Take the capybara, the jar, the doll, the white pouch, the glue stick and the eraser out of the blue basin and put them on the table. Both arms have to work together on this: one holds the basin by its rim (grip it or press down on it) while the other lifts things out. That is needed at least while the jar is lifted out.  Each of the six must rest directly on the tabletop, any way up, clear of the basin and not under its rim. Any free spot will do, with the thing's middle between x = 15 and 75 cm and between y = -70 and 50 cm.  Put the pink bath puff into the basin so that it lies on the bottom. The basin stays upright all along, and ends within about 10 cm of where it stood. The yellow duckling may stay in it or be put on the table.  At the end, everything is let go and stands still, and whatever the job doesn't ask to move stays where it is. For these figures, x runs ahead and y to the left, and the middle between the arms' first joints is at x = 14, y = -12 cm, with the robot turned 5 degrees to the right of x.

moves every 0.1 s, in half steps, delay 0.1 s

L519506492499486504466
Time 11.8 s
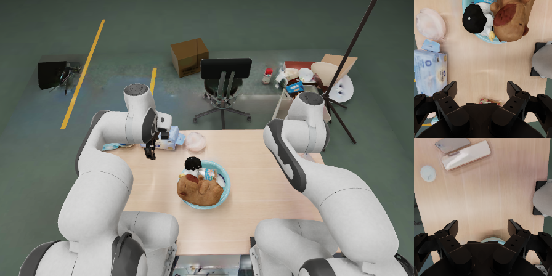C557 R574712365500600499494499400085e568627247 L446713371500600497499497400085e443626255

L537512484496470508466
L552516480495464512469
L549514483497464511479
L545512484497466509489
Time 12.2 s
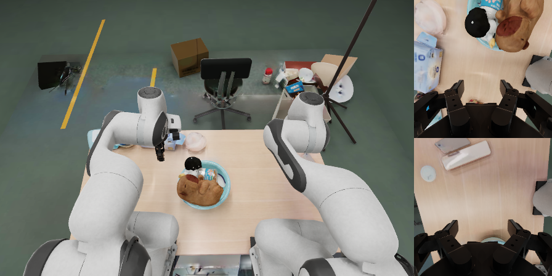C557 R574712365500600499494499400085e568627247 L454716368494600494524496403051e446626255

L547514481495466510500
L547514481495464510500
L547514483497464509500
L547512483497466509500
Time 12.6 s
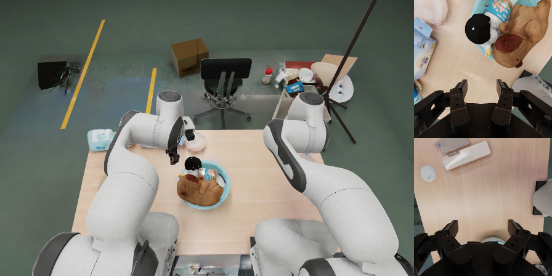C557 R574712365500600499494499400085e568627247 L464719364489599489549496413050e450626256

L547512483495466510500
L550512485495464510500
L548514485495464510500
L547514483495466510500
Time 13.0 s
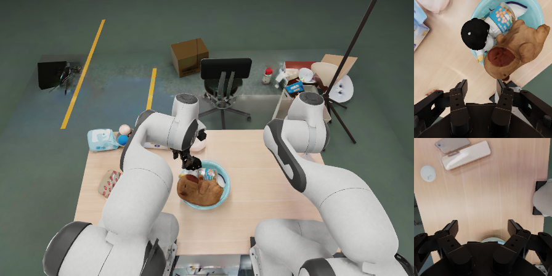C557 R574712365500600499494499400085e568627247 L474722360486597483570498429050e454625260

L548514481495466510500
L547512483497464509500
L547512483497464509500
L549512483495466510500
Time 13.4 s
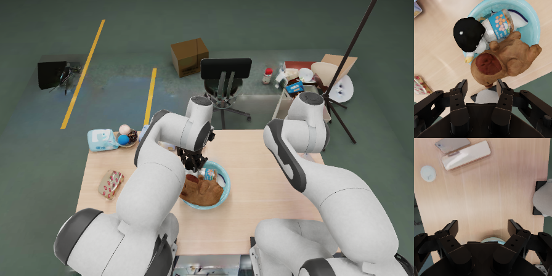C557 R574712365500600499494499400085e568627247 L483725356484596476587502450050e457624264

L549514483495466510500
L529508491497480505500
L523506493497484505500
L524506490497478505500
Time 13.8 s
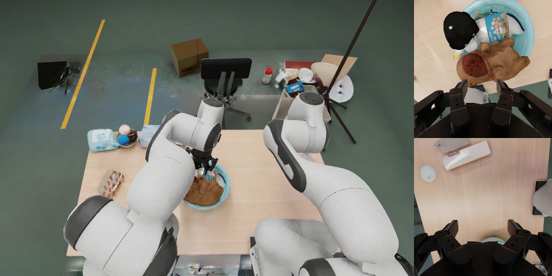C557 R574712365500600499494499400085e568627247 L490727354484594471594506467050e459623268

L532508488497480505500
L521506493499488503500
L514504498499490503500
L515504495497490503500
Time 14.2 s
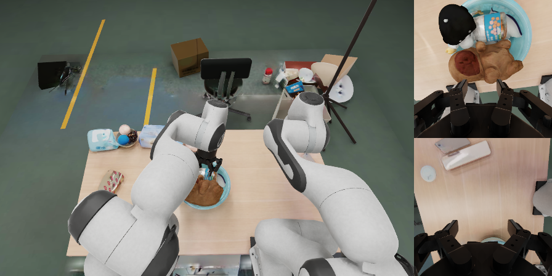C557 R574712365500600499494499400085e568627247 L494728352485594468597508477050e459622270

L517504495497490503500
L515502495499490503500
L513502496499490503500
L515504495499490503500
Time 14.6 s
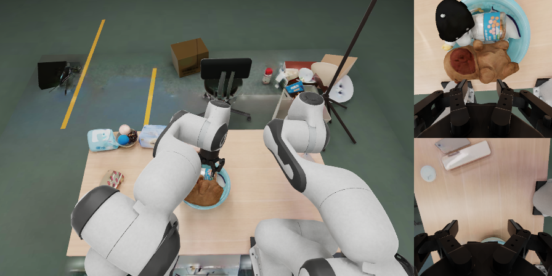C557 R574712365500600499494499400085e568627247 L497729351485593466598510485050e460622272

L511504496499494503500
L506502500
hold
hold
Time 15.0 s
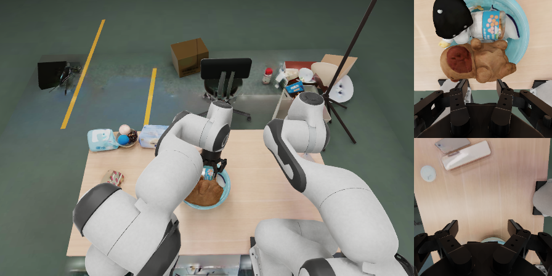C557 R574712365500600499494499400085e568627247 L499729350485593465599511488050e460622273

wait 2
L502520493
L502538487
L503534489
L501528491499498498500
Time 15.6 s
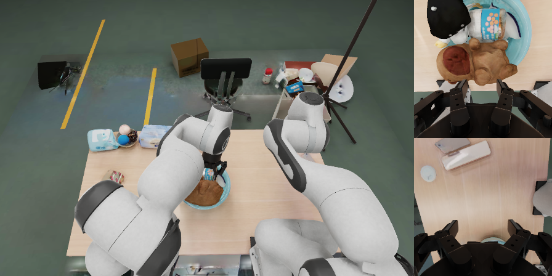C557 R574712365500600499494499400085e568627247 L499735348485592465599511488050e461622274

L501522491
L498530488
L500524492
L500516494
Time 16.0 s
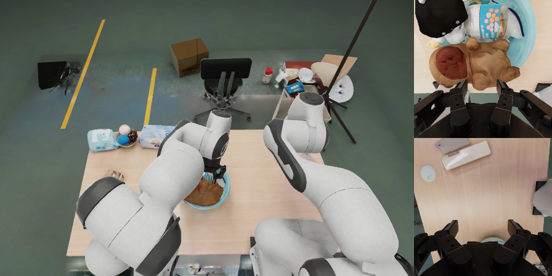C557 R574712365500600499494499400085e568627247 L499739347486592464599511488050e461621276

L500514494
L500516492
L500516494
L500514494
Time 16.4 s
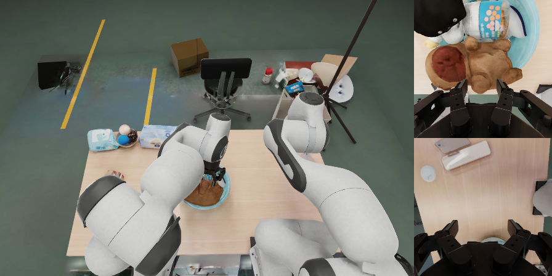C557 R574712365500600499494499400085e568627247 L498741346486592464599511488050e461621276

L500514494
L501508496502500499460
L501504497502500499460
L499502498500498500460
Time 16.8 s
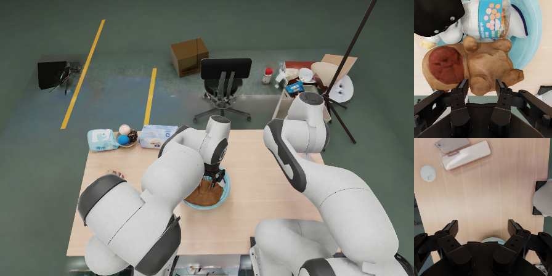C557 R574712365500600499494499400085e568627247 L498743345486593465599511488039e461621276

L499502498500498500461
L499502498500500500463
L499502498500500500463
L499502498500500500463
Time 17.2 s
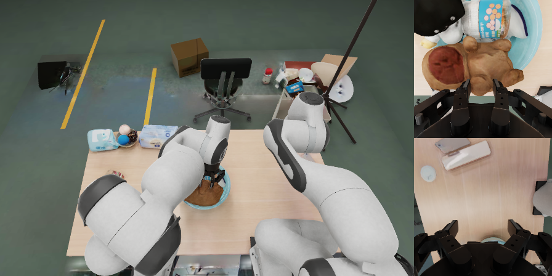C557 R574712365500600499494499400085e568627247 L498743345486593465599511489036e461621275

R482504503500496500500 L499472498
R466508504498494501500 L499442498
R468510506 L501442497
R475508506497496499500 L501444497
R475506508 L499446496
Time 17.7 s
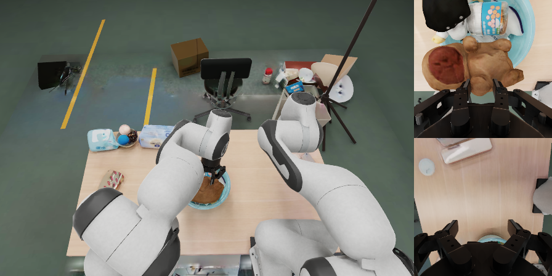C557 R569714366501600498498498400085e569626249 L498734345485593465599512489036e460623269

R464508507498494501500 L498424501
R476506505 L499442496
R478506505498496501500 L489454499
R470506505499494498500 L479450507
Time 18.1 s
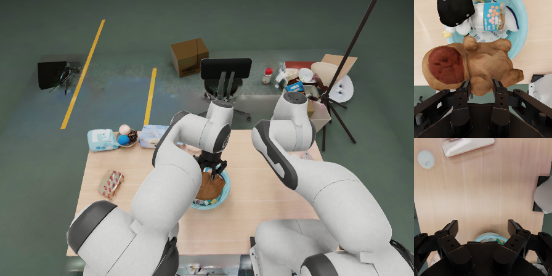C557 R564715366501600497501497400085e569625251 L498722345485593465599511489036e459624264

R462510506497494499500 L476436510
R459510509498494501500 L464450513506500494490
R457510509498492501500 L449476518514500485490
R447512510498492501500 L432494525516500483490
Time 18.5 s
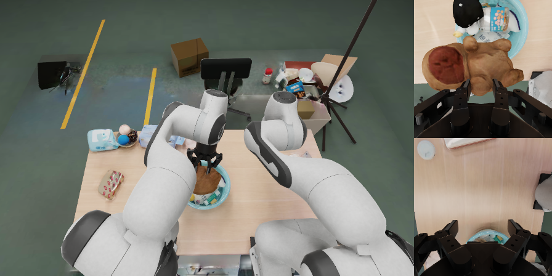C557 R555717368501600496507496400085e570624255 L490712349490595469599507490036e458626259

R446514508497492499500 L436502522514500485490
R449514510496492499500 L441508525513500488490
R450512509496492501500 L437508526513500488490
R449512510498492501500 L434508525513500488490
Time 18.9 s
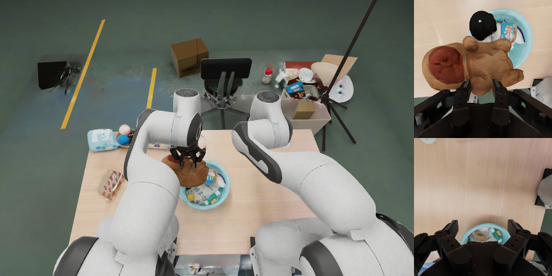C557 R544720369502600494514493401085e569622261 L477713355500598479600498491036e457629252

R450512509498492501500 L439510525513500488490
R448514508497492499500 L439510525513500488490
R447514510497492499500 L436508524513500488490
R449512510497492499500 L437506526513500488490
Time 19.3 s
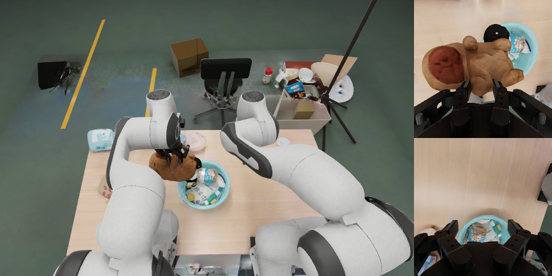C557 R535722370503600493519492402085e568620267 L466715360507599487599491491036e457630250

R449512510496492501500 L439508525515502487490
R449512510496492501500 L439510525513502488490
R449514510497490499500 L439512525513500488490
R448514508497490499500 L439516527513500488490
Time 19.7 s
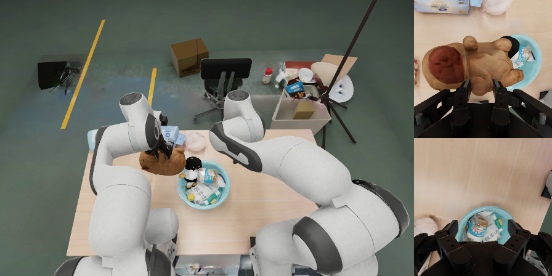C557 R523725372504599490527490404085e566619276 L451717366517598497598483490036e456629251

R449512510497492499500 L441522527515500487490
R451512511497492499500 L446532523513500488490
R451512511497492499500 L450536522513500488490
R450514509497492499500 L455544522510500491490
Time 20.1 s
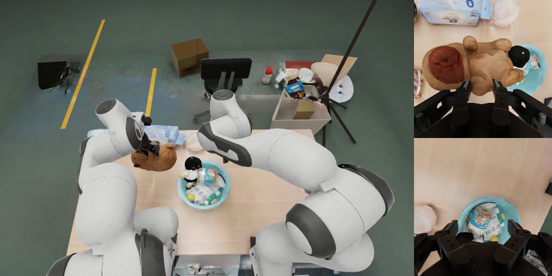C557 R513728374505599489533488406085e563619284 L439723371525597506596476489036e454627256

R450512509497492499500 L458548521508500493490
R449514512497492499500 L466554519506500494490
R449512510498492501500 L467556516508500493490
R449514510498492501500 L471558513508500493490
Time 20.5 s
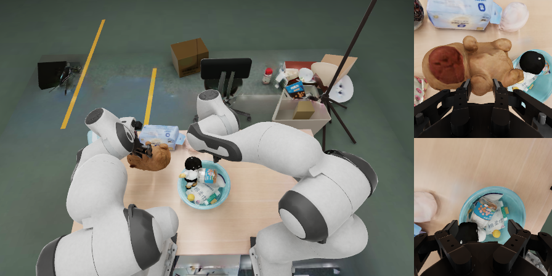C557 R502731375506599488539486409085e560620292 L431734374529595511595472488036e449622266

R450512509497492499500 L473560515508500493490
R450512509497492497500 L478558515506502494490
R457510509497492499500 L478552515506500494490
R471508507 L485534511505500494490
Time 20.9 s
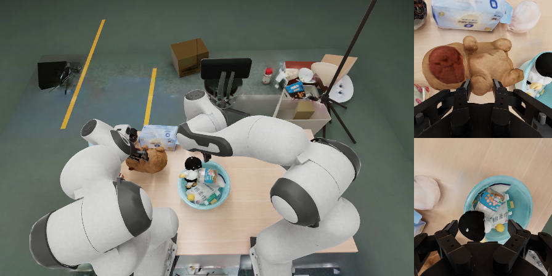C557 R492733377507599486545485412085e557621300 L425746377533593515594469487036e444620277

R475506506497496499500 L492524509
R473508506497494499500 L498520507
R470508505 L496522508
R480506504499498498500 L497518503503500497490
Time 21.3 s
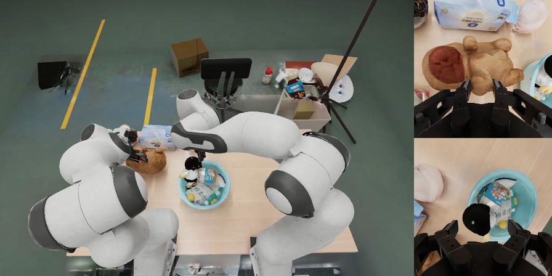C557 R486735378507599485548483414085e555623305 L423751378534593515594468486036e441619284

R486502502499496498500 L499512503
R484502503 L501510502
R485506505 L503512501
R487506504500498500500 L503512501
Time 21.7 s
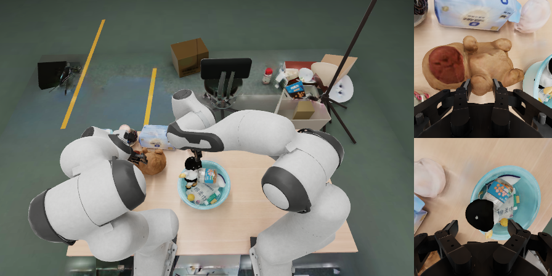C557 R483735378508599485549483415085e553624307 L423754378535592516593467486036e440619288

R486504502 L501512502
R488502502500498500500 L501510502
R494502502 L501504502
hold
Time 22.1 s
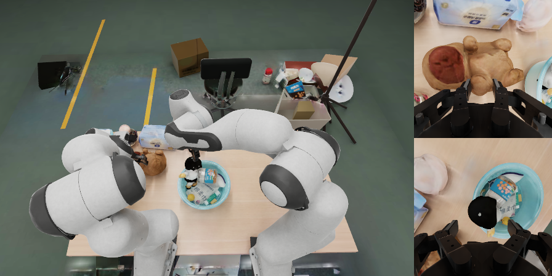C557 R481736379508599485551483415085e552624309 L423756378535592516593467486036e439619290

hold
hold
hold
R501528496 L502498499500500500517
R501554491 L502498499500500500517
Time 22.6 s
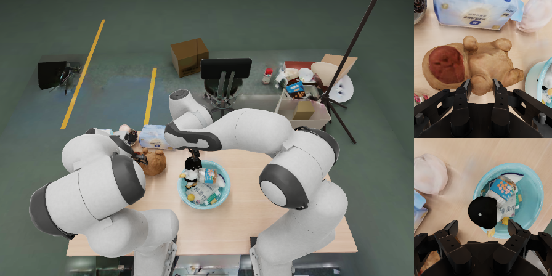C557 R482736379508599485551483415085e552624310 L423755378535592517593467486035e439619290

R502574487 L495484497500500500517
R503564491 L489472493500500500511
R503536495 L489472493
R503528497 L489474491
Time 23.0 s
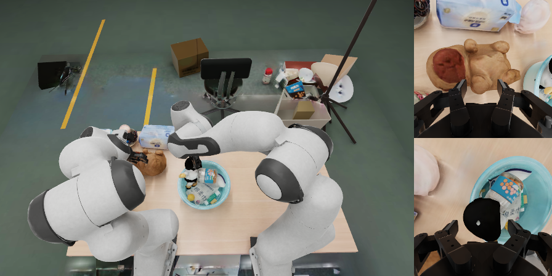C557 R482749376509598485551482416085e551626313 L422752378535592517593467486053e440619286

R503526497 L491476492
R503530495 L489470493
R501524497 L491474492
R500514500 L494486494
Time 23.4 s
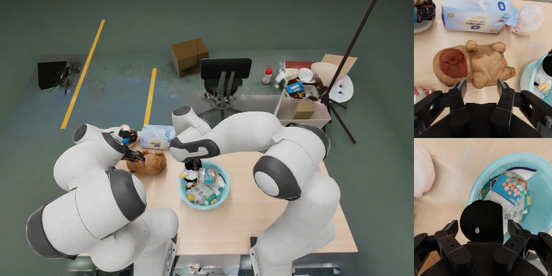C557 R483754375509598485551483416085e550627315 L420746377535592518593467486053e441619280

R500506500500498500460 L494490495
R500502500500498500460 L494488495
R500502500500500500460 L494486495
R500502500500500500460 L494486495
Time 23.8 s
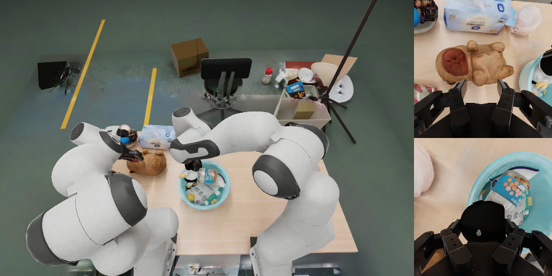C557 R483755375509598485551483416069e550628316 L419743376535592517593467486053e442619278

R502502499500500500460 L494490495
R502504499500500500460 L497494497
R502504499500500500460
R502504499500500500460
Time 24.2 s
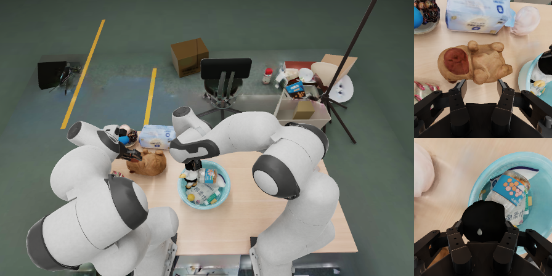C557 R483755375509598485551483416061e550628316 L418741376535592517593467486053e443620276

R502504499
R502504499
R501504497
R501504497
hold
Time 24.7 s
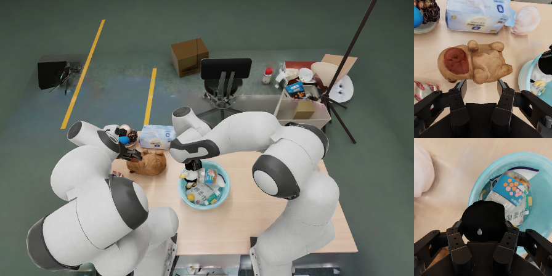C557 R483755376509598485551483416061e550627316 L418741376535592517593467486053e443620276

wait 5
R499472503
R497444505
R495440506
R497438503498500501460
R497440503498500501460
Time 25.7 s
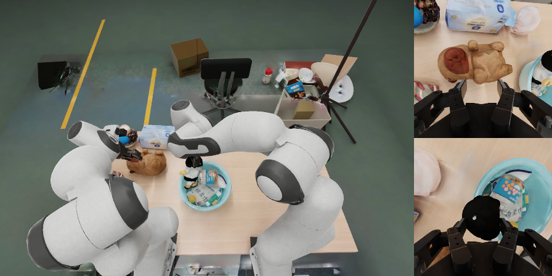C557 R482746377509599485551483416054e551626312 L418741376535592517593467486053e443620276

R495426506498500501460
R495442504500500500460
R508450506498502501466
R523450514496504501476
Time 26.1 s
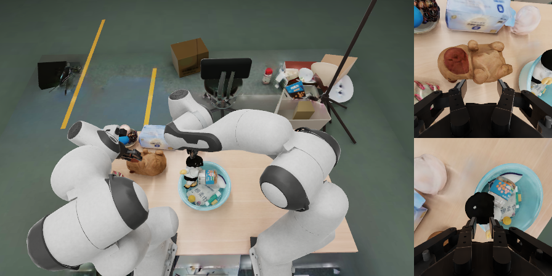C557 R482734378509598485550482415015e553624308 L418741376535592517593467486053e443620276

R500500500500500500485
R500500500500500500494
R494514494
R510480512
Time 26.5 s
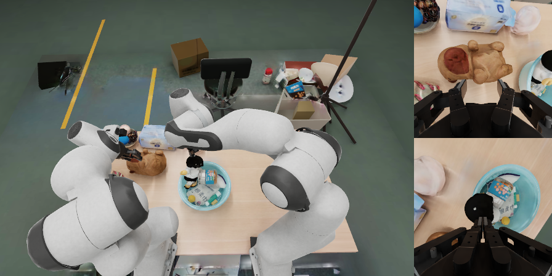C557 R483734379509598484549482415001e553624308 L418741376535592517593467486053e443620276

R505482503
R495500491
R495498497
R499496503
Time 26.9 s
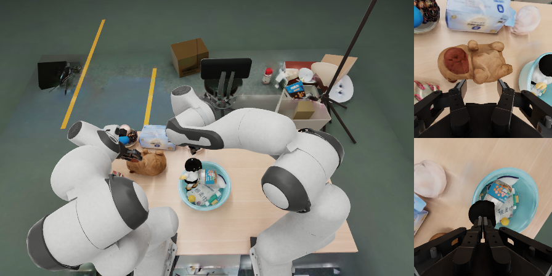C557 R484732379509598484549482415001e553623307 L418741376535592517593467486053e443620276

R498496501
R498496501
R498496501
R498496501
R492498500500498500540
R488502502501496502540
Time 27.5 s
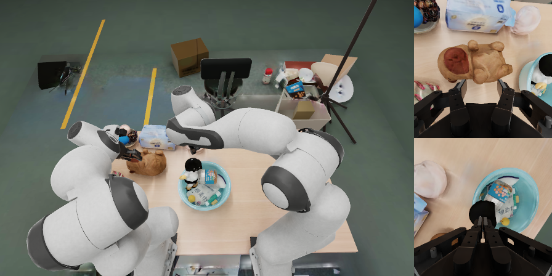C557 R484732379509598484549482415004e553624307 L418741376535592517593467486053e443620276

R484504501501496502540
R490504501500498500540
R496498501500500500540
R498496501500500500540
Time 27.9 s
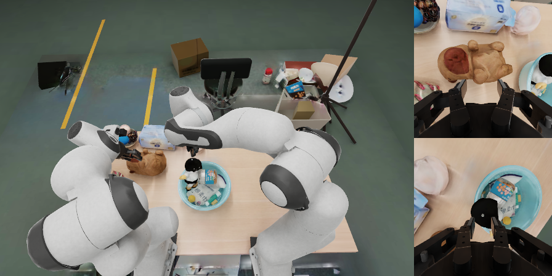C557 R482733380508598484551482416038e553624309 L418741376535592517593467486053e443620276

R500496500500500500540
R499496498500500500538
R499496498500500500530
R499496498500500500521
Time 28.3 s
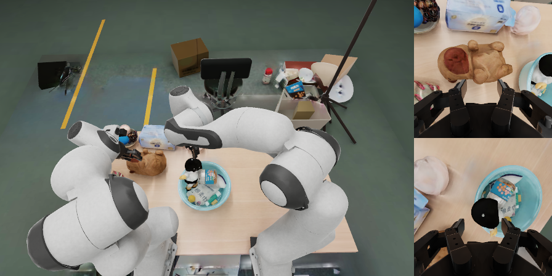C557 R482733380508598484551482416068e553624309 L418741376535592517593467486053e443620276

R499496498500500500512
R499496498
hold
hold
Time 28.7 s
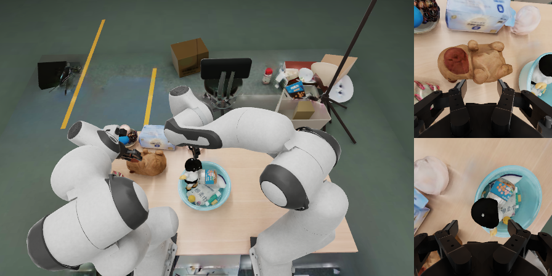C557 R482733379508598485551482416085e553624309 L418741376535592517593467486053e443620276

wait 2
R500520492
R501542483
R500560481
R501560483
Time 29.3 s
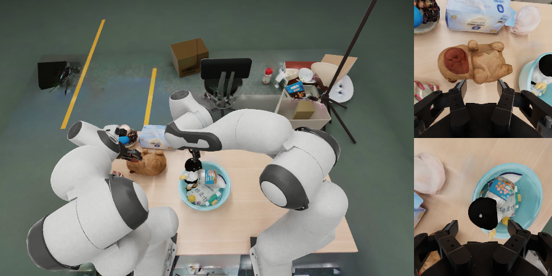C557 R482738377509598484551482416085e552624309 L418741376535592517593467486053e443620276

R500534494
R501528496
R501528497
R503538495
